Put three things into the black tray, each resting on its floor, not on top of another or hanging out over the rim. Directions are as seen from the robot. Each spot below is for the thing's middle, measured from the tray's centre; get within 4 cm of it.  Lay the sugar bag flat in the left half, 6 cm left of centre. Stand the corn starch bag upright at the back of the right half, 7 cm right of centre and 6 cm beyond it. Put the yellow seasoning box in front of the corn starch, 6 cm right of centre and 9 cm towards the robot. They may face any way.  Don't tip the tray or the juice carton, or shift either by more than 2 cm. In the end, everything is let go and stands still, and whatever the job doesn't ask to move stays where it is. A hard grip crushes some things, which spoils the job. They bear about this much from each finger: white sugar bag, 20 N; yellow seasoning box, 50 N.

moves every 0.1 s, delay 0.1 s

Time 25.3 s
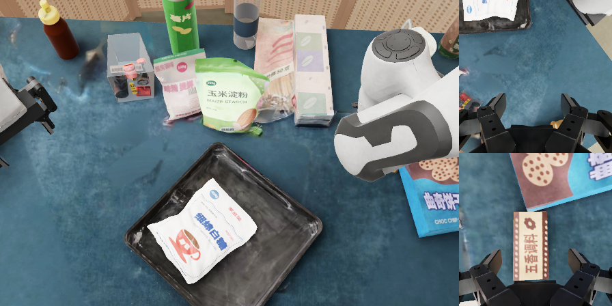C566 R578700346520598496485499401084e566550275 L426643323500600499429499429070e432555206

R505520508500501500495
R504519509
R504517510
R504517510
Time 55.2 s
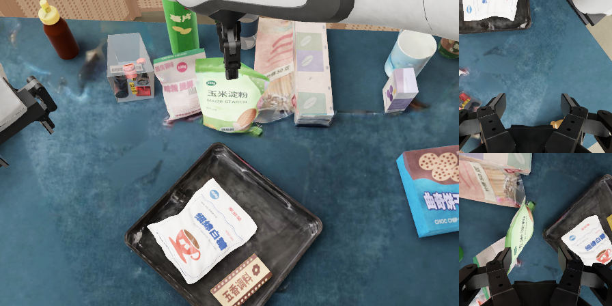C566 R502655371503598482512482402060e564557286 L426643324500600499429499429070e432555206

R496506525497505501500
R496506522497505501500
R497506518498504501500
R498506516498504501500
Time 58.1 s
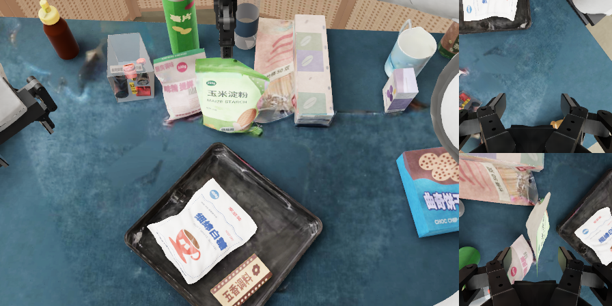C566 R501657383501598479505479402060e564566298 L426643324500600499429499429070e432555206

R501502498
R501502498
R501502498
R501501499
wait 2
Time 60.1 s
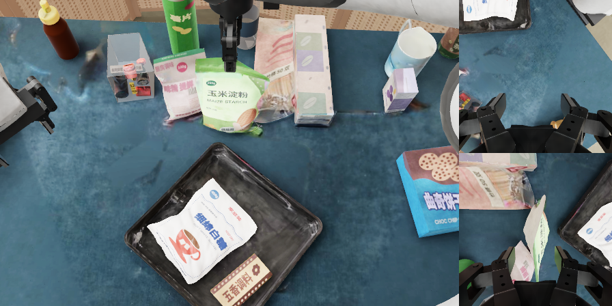C566 R503667379500598478495478402048e566566298 L426643324500600499429499429070e432555206

R496519498500502501495
R495516500
R495515501
R495514501
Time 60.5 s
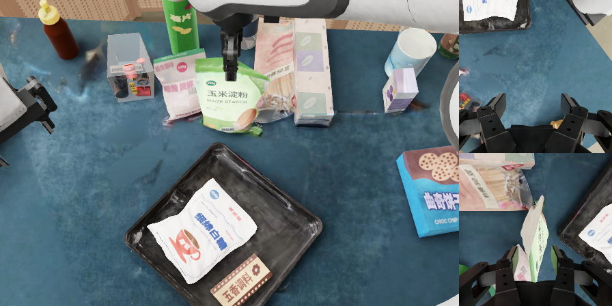C566 R503671378499598478495478403043e566566298 L426643324500600499429499429070e432555206

R495513502
R494514502
R494514502
R494513503
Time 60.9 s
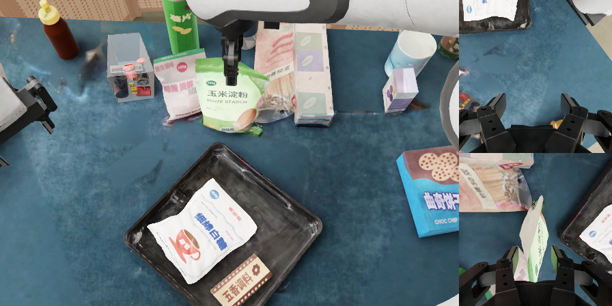C566 R503673377499598478495478403043e566566298 L426643324500600499429499429070e432555206

R494511504500501501487
R494509505500501501487
R493508505500501501488
R493507505
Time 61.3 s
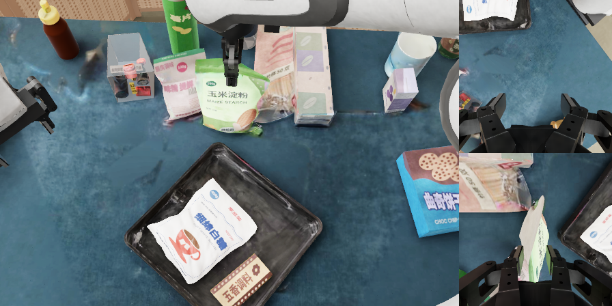C566 R504674377499598478495478403030e566566298 L426643324500600499429499429070e432555206

R493507504
R494507504
R494505504
R496503504
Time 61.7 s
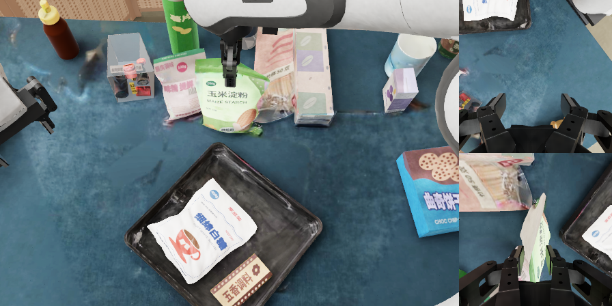C566 R503676377499598479494479402029e566567298 L426643324500600499429499429070e432555206

R497501503
R498501502
R499500501500500500470
R500500500500500500470
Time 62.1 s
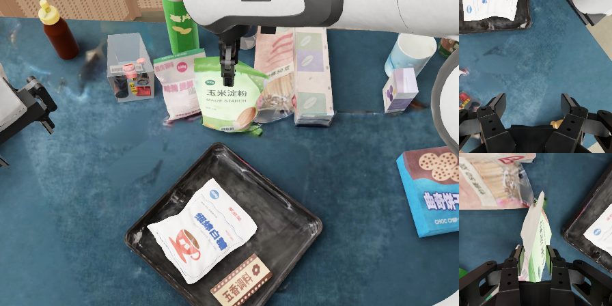C566 R502676378498598479494478403027e565567299 L426643324500600499429499429070e432555206

R500500500500499499472
R501500499500499499478
R501500500500499499478
R502500500500500499478
R502500500
R502500500
R502500500
R502500500
R502500500
R502500500
R502500500
R502500500
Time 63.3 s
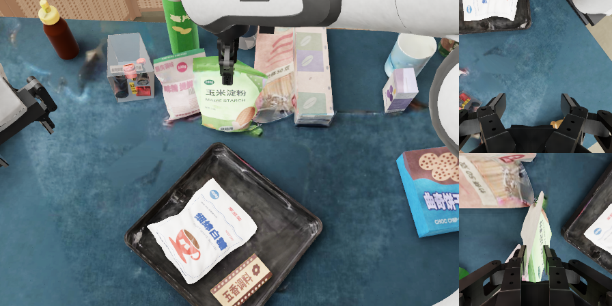C566 R502676378499598479494478403022e565567299 L426643324500600499429499429070e432555206

R502500500
R502500500
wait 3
R501488500
R501477500
R500455499500501501490
R498434498501502501490
R500427484501509502490
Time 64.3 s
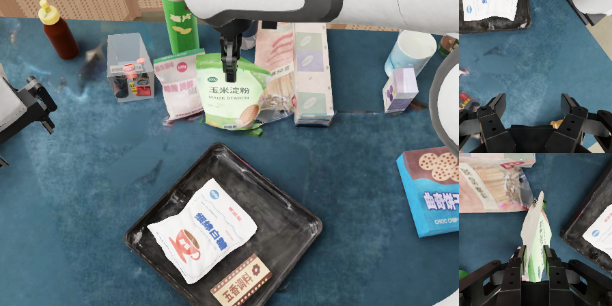C566 R503671379500597478492478403022e565565297 L426643324500600499429499429070e432555206

R503427470501515502490
R512447456501517502490
R520469447501516501490
R525488442501515500490
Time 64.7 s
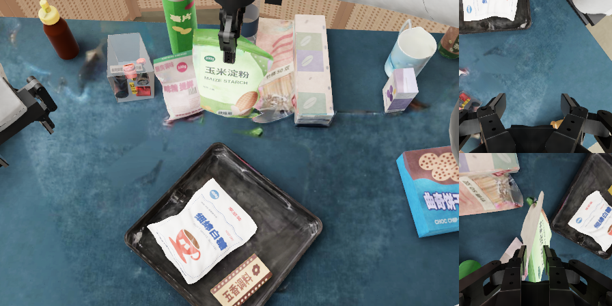C566 R504654373495597477480477405022e563557287 L426643324500600499429499429070e432555206

R527499442502516499490
R527503444503516499490
R527503446504515499490
R528502447505515499490
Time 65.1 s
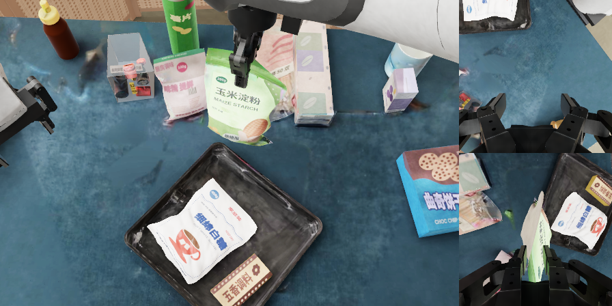C566 R510654358491596475465474410022e559549270 L426643324500600499429499429070e432555206

R529502449506514499490
R531502450506514499490
R533503452507514498490
R533504453507513498490
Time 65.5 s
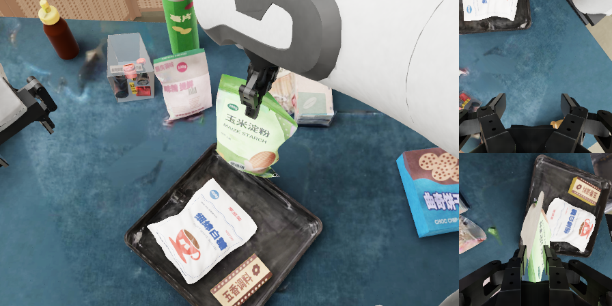C566 R515654343488596476452473417022e549545252 L426643324500600499429499429070e432555206

R531504455507513499490
R523503467506509500490
R520506470506509500490
R517508473505508501490
